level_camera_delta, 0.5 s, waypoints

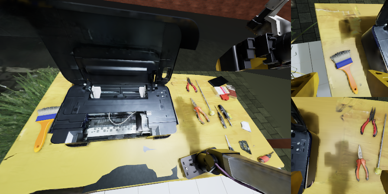R 291 139 213, -11 89 45, 98 1 21, 94. L -515 171 77, 27 72 64, 96 -26 -12, 56. Camera 454, 10 86 51, 99 -12 0

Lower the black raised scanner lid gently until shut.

L591520608551556461499
